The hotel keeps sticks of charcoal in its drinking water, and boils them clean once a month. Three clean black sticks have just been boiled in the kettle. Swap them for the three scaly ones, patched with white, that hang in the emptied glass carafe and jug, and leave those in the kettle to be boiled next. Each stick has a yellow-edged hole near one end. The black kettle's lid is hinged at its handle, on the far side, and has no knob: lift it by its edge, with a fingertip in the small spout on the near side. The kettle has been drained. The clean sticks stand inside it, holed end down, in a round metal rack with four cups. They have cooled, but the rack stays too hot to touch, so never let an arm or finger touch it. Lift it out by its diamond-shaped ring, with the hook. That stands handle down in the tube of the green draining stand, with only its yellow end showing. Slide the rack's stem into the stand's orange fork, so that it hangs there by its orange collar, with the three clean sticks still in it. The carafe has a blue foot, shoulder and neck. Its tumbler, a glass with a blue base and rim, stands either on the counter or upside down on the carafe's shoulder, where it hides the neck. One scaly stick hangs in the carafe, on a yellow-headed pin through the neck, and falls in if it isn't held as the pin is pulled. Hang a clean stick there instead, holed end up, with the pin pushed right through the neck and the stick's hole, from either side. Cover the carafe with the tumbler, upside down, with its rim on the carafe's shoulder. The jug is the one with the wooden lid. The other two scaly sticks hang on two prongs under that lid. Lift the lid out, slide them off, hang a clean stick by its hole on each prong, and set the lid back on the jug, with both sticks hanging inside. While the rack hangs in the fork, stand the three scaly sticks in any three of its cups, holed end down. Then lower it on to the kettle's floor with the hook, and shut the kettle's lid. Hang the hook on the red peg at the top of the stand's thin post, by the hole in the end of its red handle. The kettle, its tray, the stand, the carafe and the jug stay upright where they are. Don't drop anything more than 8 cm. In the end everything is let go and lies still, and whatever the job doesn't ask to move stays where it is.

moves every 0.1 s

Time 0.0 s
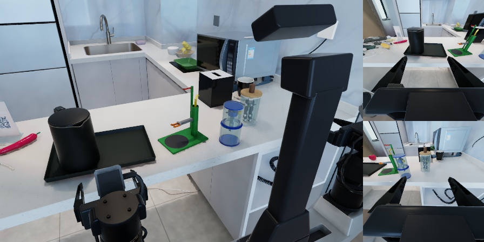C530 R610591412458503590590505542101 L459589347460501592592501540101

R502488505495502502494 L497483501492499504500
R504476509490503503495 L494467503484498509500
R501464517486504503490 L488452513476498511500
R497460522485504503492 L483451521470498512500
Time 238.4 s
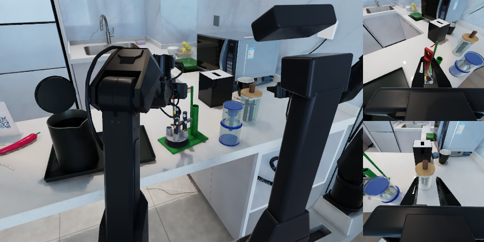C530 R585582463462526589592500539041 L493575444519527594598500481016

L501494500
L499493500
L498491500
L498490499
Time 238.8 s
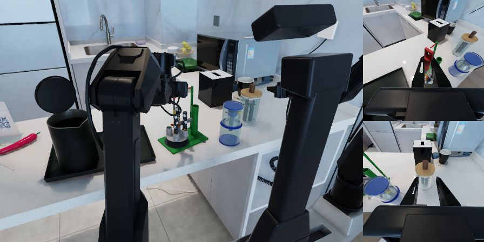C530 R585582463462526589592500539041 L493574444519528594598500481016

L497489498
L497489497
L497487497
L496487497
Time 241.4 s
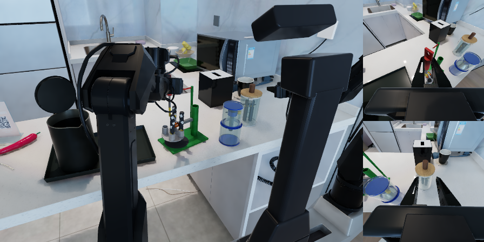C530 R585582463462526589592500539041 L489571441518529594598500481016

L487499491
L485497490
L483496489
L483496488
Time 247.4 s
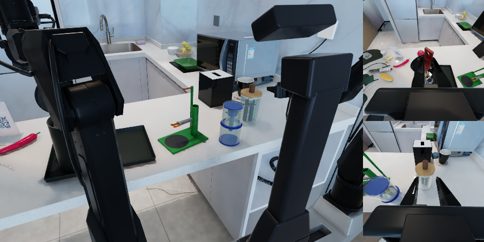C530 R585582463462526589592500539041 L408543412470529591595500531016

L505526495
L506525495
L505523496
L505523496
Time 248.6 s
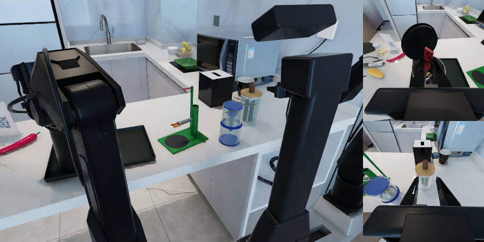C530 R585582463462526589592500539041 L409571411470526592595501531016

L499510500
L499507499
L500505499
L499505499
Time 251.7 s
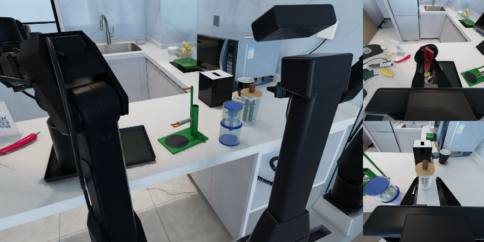C530 R585582463462526589592500539041 L405550405470530590595499532016

L503485498
L503490498
L503492498
L503493498
L503493498
L503493498
L503493498
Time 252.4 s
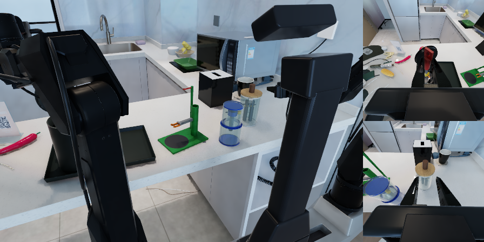C530 R585582463462526589592500539041 L405549405469529591595499532016

L503494499
L502495499
L502498500
hold
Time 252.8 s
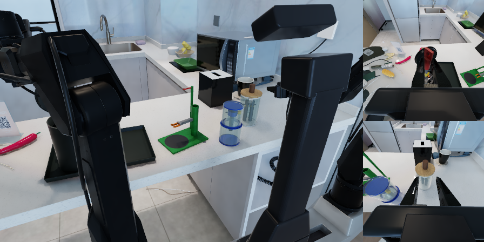C530 R585582463462526589592500539041 L406547405469528591595500532016

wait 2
L512499506500502500490
L524498512500503500490
L536497519501505500490
L542497522501506499490
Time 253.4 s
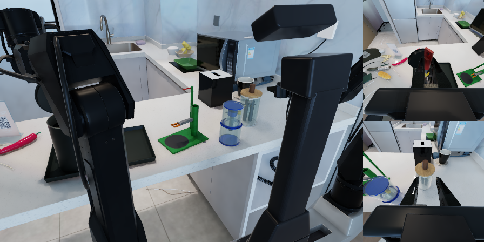C530 R585582463462526589592500539041 L414546410472528592596500529016

L556505530500509500490
L568513537500512500490
L568524538499513499490
L560531535499512499490
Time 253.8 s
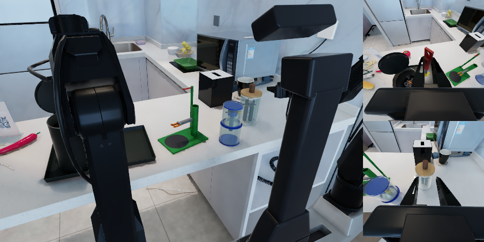C530 R585582463462526589592500539041 L437550422484526595599501516016

L551535532498511499490
L546541531497511499490
L543545532496510499490
L543548532495509499490
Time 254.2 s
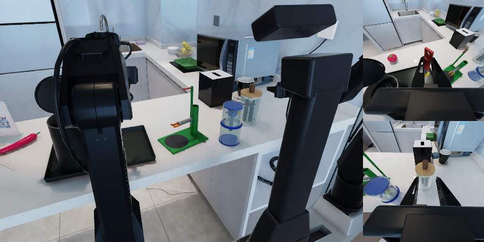C530 R585582463462526589592500539041 L455559432496525597600502503016

L544547532495510500490
L544548532495510500490
L544548532495509500490
L544548532495509500490
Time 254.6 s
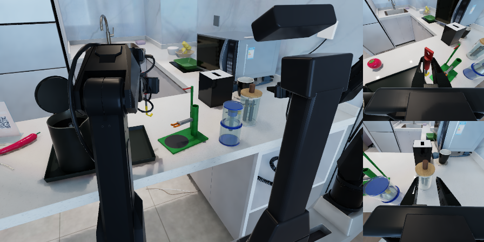C530 R585582463462526589592500539041 L471571443508526596600502491016

L550551535495510500490
L555554538495509500490
L546546532496506500490
L533538524496503500490
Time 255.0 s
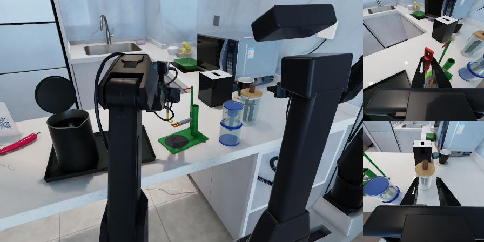C530 R585582463462526589592500539041 L488583454517528595598503482016

L524529520496501500490
L524525519497500500490
L521522515497500500490
L517521511496501500490
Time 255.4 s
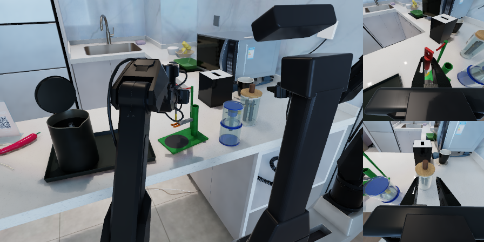C530 R585582463462526589592500539041 L495587460517528594598503482016

L512517509497501500490
L510515508
L507514506
L505514503
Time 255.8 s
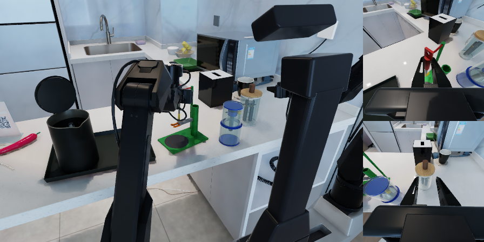C530 R585582463462526589592500539041 L498587462518528594598503481016

L502514502
L502513502
L502514502497499500490
L502513502
L502511501
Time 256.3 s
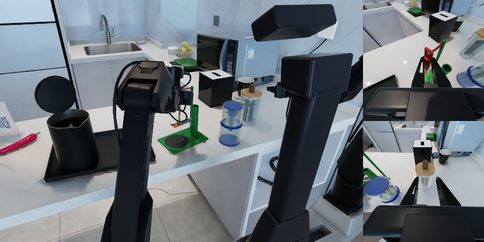C530 R585582463462526589592500539041 L498590462517530594598502482016

L501506501
L500502500
hold
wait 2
L502499501
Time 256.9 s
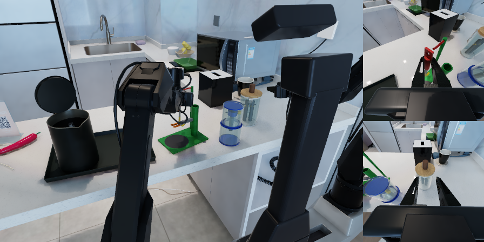C530 R585582463462526589592500539041 L498591462517531594598502482016

L504499502
L504499502
hold
L501501502
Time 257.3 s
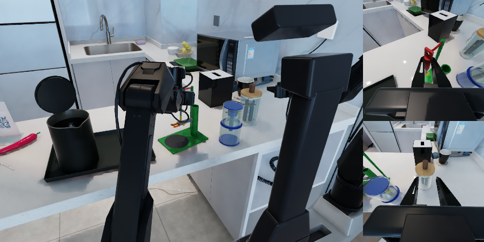C530 R585582463462526589592500539041 L500590463517530594598502482016

L502501502
L504501503
L504502503
L504502503
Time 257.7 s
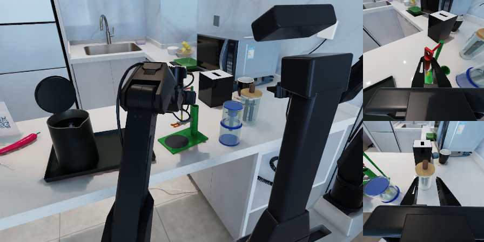C530 R585582463462526589592500539041 L501590463517530594598502482016

L504502503
L505502504
L506503504
L505504503
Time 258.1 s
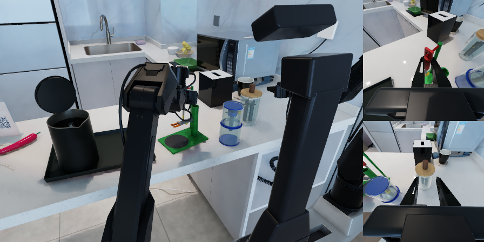C530 R585582463462526589592500539041 L502590465517530594598502482016

L505504504
L505504505
L505503504
L503503502
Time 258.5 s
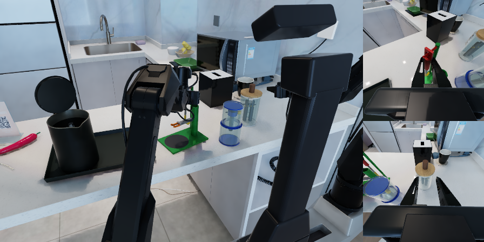C530 R585582463462526589592500539041 L504591466517530594598502482016

hold
hold
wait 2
L499500500500500500514
L499500500500500500513
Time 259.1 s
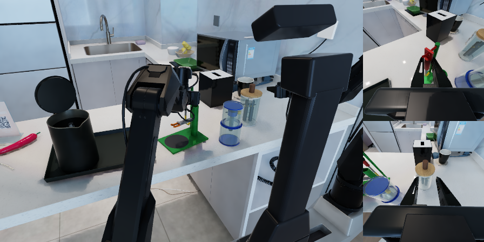C530 R585582463462526589592500539041 L505592466517530594598502482022

L499500500500500500510
hold
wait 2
L499496493
L498492486
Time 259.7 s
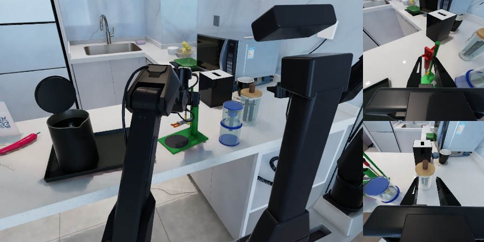C530 R585582463462526589592500539041 L504593465517531593598502482028

L496486480
L496475476
L496469474504500499500
L496470474504500499500
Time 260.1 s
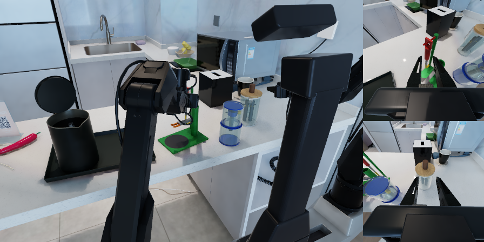C530 R585582463462526589592500539041 L503591457517533593598502482028

L488468476502498499500
L479467478501496499500
L462460485501491499494
L447457492500486498494
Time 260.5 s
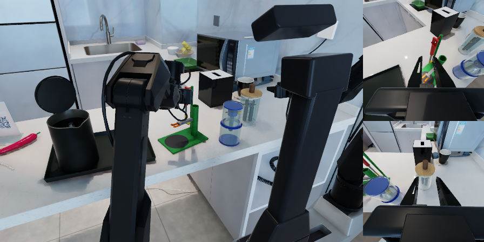C530 R585582463462526589592500539041 L494584451510537592599501489024

L441455492499484498492
L442453488500484499495
L444454482500484499493
L445455478500485498495
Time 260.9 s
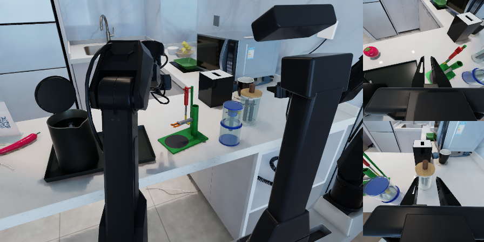C530 R585582463462526589592500539041 L472573447491542590600499510015

L447455473500485498494
L447456469500484499500
L438455461499481499495
L428455454498478498500
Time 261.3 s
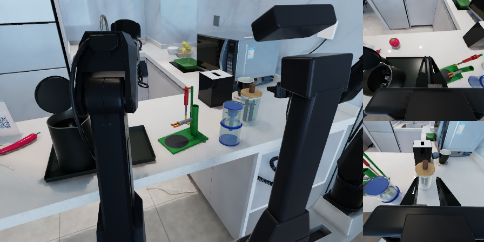C530 R585582463462526589592500539041 L450562435473549583595498532005

L426460456499478499495
L430466461499479499500
L441478473498483499500
L448485484499487500500
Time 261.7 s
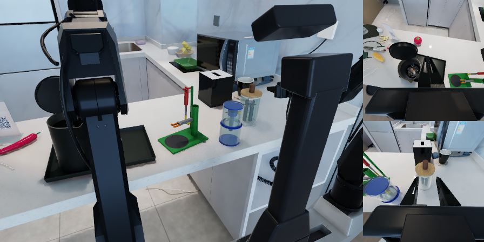C530 R585582463462526589592500539041 L426549422454551573584498555000

L452498492497489499500
L451503493495488498500
L451504500497490500500
L450506508499492501500
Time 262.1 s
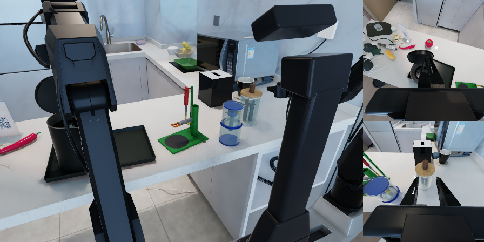C530 R585582463462526589592500539041 L408547420444553564575499566000

L462512514500495502500
L472514519501498502500
L480514519501500502500
L480511519502500503500
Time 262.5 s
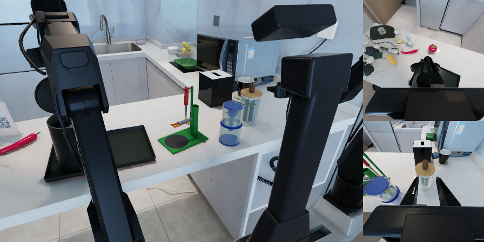C530 R585582463462526589592500539041 L398551426441549564573500568000

L485513514501500501500
L489517509499500498500
L495519503497499497500
L498520499495499496500
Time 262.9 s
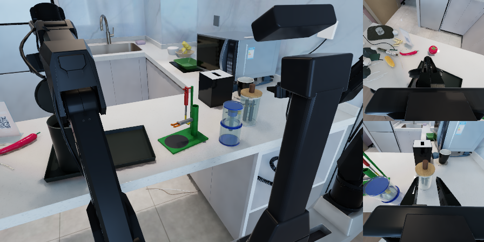C530 R585582463462526589592500539041 L395556430441551563573500568000

L501515498496500496500
L500512498497500497500
L500505499
L499502499
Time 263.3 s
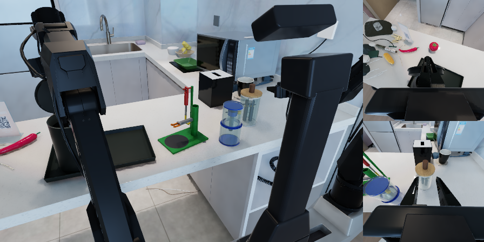C530 R585582463462526589592500539041 L396559429442554561573500569000

hold
L499502500
L499502500
L499502499
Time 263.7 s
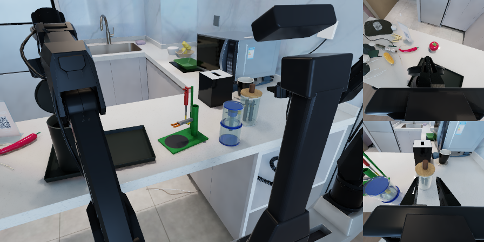C530 R585582463462526589592500539041 L396559429443554561573500568000

hold
hold
hold
hold
hold
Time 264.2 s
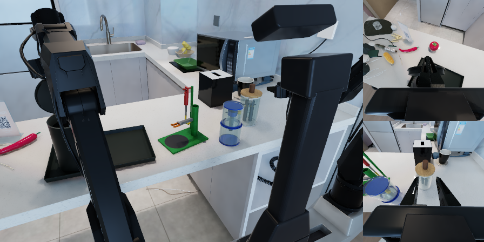C530 R585582463462526589592500539041 L395560429443555561573500569000

L506498495
L511497490
L517497484498500499500
L519498482497501498500
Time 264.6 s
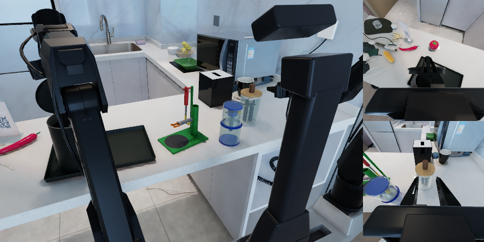C530 R585582463462526589592500539041 L398560426443555561573499569000

L522502479497501498500
L525505476498500498500
L529509473497501497500
L531512471495501496500
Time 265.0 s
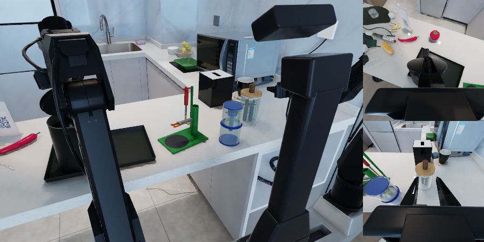C530 R585582463462526589592500539041 L406567418446562557573499569000

L529518473494501494500
L528523475493501493500
L523526479494501494500
L519526483495501496500
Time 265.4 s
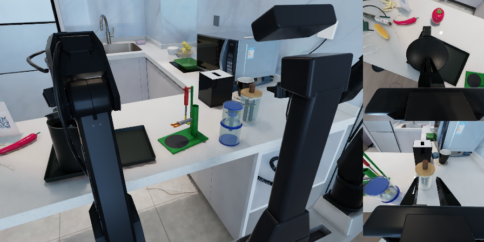C530 R585582463462526589592500539041 L414579409452572550572500569000

L514516489498501498500
L510508493499501499500
L506499497
L505495500
